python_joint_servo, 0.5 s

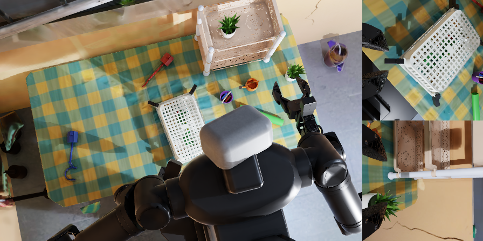R joints 45 -19 -6 -111 -21 -5 -1, 324 -342 124, 91 -1 -42, -2 -100 0, 76. L joints 51 66 -26 -147 38 35 34, 89 157 108, 37 -29 -88, -63 -78 0, 35. Camera 19 146 1798, 15 -4 -99, -24 -97 0
right.servo_j([0.782, -0.339, -0.098, -1.932, -0.366, -0.085, -0.020])
right.gripper.move(0.076)
left.servo_j([0.896, 1.152, -0.450, -2.565, 0.665, 0.614, 0.599])
left.gripper.move(0.035)

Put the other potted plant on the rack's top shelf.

right.servo_j([0.683, -0.329, -0.090, -1.609, -0.400, -0.277, 0.035])
left.gripper.move(0.036)
